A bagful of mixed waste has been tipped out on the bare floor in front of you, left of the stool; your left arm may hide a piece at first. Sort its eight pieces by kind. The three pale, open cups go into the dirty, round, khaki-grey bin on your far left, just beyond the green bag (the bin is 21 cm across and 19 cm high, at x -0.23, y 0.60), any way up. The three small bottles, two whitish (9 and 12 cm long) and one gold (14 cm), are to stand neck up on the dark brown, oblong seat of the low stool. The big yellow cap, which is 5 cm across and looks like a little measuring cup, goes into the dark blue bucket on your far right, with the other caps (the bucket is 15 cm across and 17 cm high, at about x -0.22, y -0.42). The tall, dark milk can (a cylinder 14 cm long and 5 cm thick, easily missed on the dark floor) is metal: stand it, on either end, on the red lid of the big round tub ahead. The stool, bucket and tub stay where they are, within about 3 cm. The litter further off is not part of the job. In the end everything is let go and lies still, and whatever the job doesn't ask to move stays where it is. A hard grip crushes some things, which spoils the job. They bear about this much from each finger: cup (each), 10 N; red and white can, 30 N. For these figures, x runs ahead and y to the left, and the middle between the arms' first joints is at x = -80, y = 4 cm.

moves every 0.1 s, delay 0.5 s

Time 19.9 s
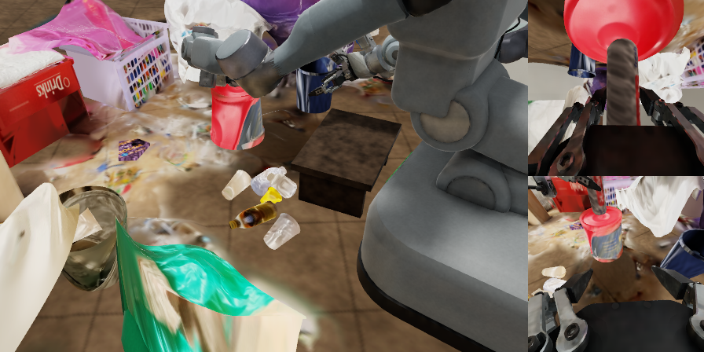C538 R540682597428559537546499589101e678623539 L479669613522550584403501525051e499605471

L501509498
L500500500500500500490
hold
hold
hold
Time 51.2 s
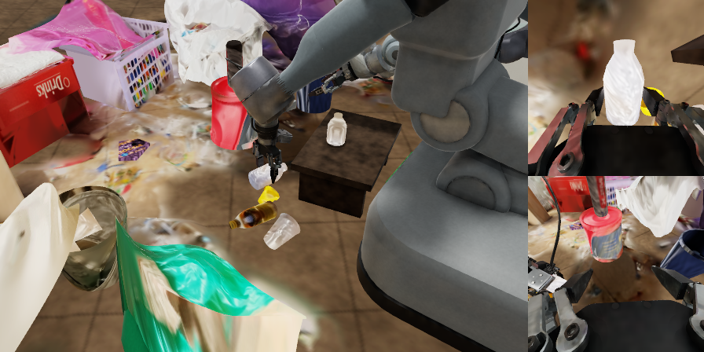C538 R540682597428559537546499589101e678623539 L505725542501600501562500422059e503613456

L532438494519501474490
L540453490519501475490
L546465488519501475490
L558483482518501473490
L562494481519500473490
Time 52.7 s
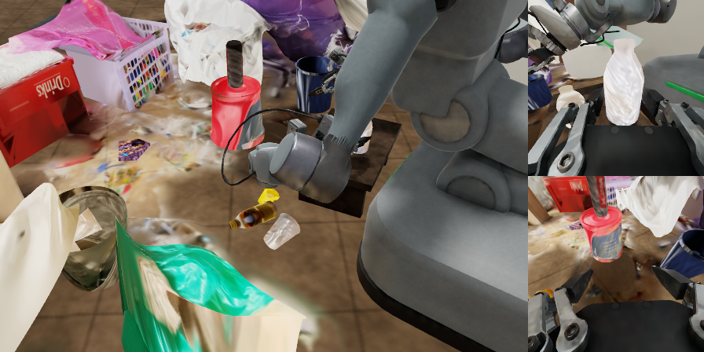C538 R540682597428559537546499589101e678623539 L571678528582505557557501418059e526623413

hold
hold
L501502500
L501504500
L501505501
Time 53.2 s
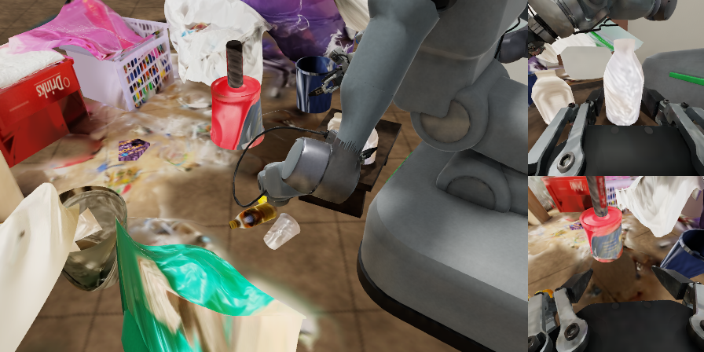C538 R540682597428559537546499589101e678623539 L575686528581501558558499419059e531628418

L501505501
L500505501
L500505500
L500504500
L501505500
L501506500
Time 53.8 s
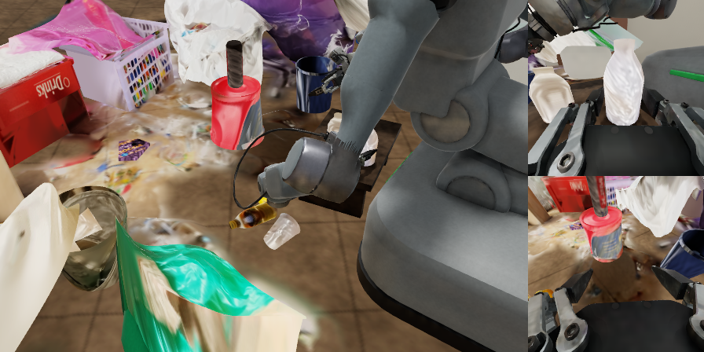C538 R540682597428559537546499589101e678623539 L575688528581501558558500419059e531629419

L500500500
L500500500500500500490
hold
hold
L500500500500500500528
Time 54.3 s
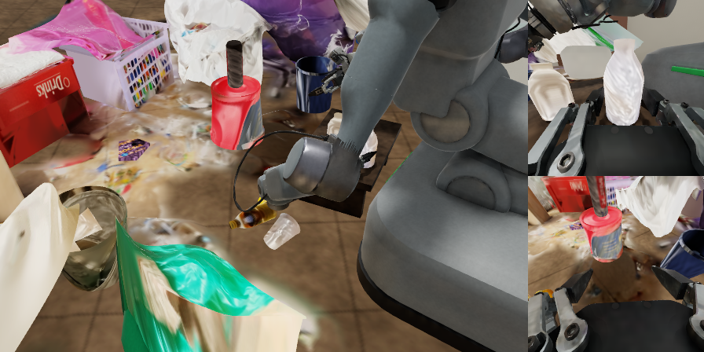C538 R540682597428559537546499589101e678623539 L575689529581500558558500419059e532629420

L500500500500500500528
L501500500500500500525
L501500500500500500508
hold
hold
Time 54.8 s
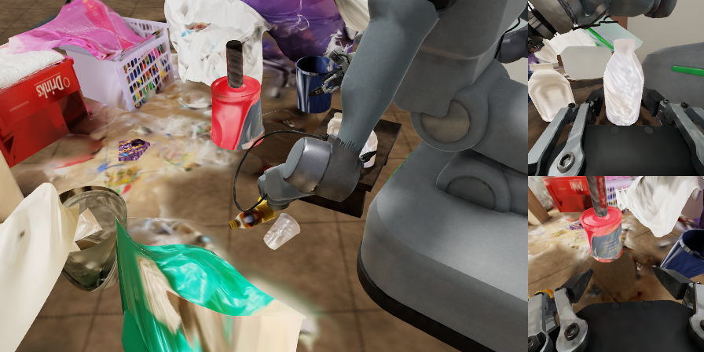C538 R540682597428559537546499589101e678623539 L575689529581500558558501419060e532629421

hold
L495499496
L490498493
L478496486
L468494482499500501500
L455495483494499506500
L450495488490498511500
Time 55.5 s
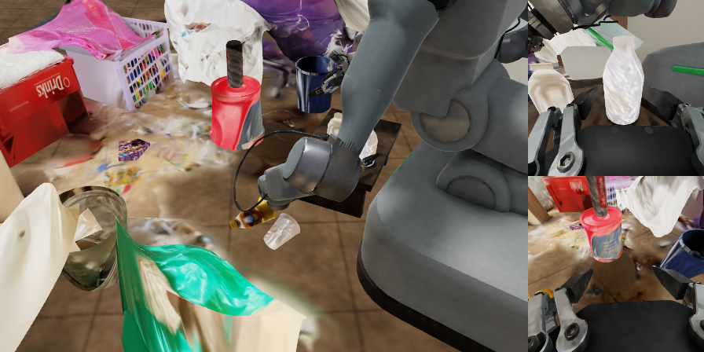C538 R540682597428559537546499589101e678623539 L575689529582500558558500418086e531629420

L444495496486497518490
L442496501481497522490
L439492505480496524493
L439492506480496525500
L442499506480495525500
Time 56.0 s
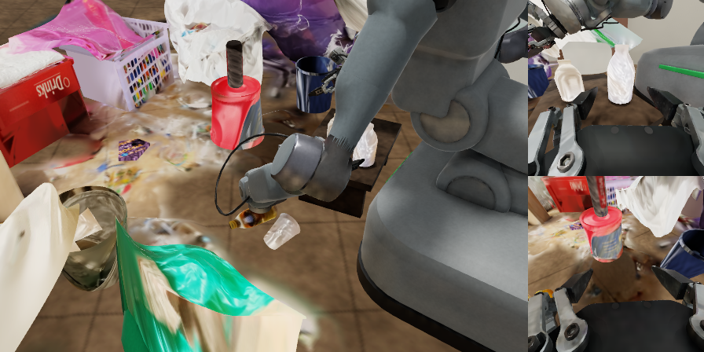C538 R540682597428559537546499589101e678623539 L559688520581511558559496419086e524622413

L444505506479494525500
L451519504479494525500
L455529505480494526500
L467539505483495522500
L474543506485495518500
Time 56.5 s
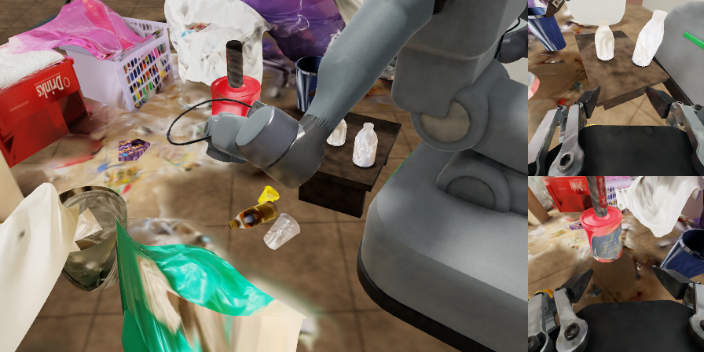C538 R540682597428559537546499589101e678623539 L530690519563559550567491426077e512608406

L485547505490496512500e506523530
L495545508495498506500e512524526
L501536503497498502500
L501524502
L501512500
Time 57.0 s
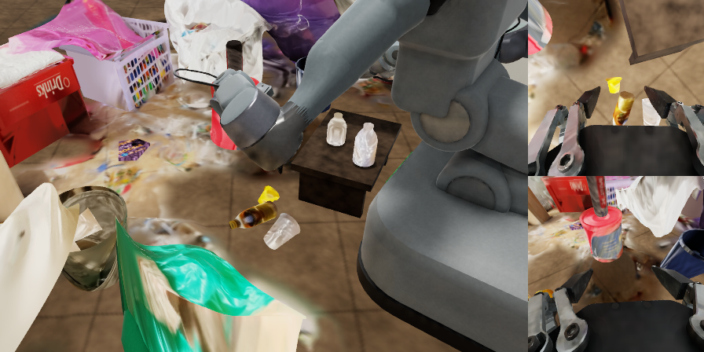C538 R540682597428559537546499589101e678623539 L507705520524594526578498437077e505607415

L501505500
hold
hold
hold
L501506502
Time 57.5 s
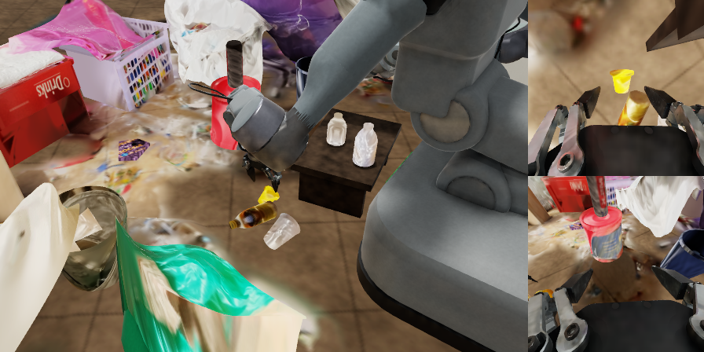C538 R540682597428559537546499589101e678623539 L505722523515597520580500440077e508616425

L501512503
L504522503
L505529503
L505525502
L502518500
L499509499499500500460
